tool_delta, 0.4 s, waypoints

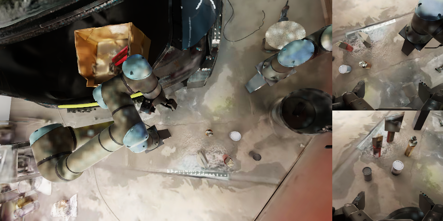R 597 946 -84, -57 81 -17, -42 -10 90, 87. L -189 644 77, -1 96 -27, -95 8 30, 87. Camera 1444, -27 96 9, 96 27 0

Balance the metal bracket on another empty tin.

R500500500500500500501 L479640424502468490499
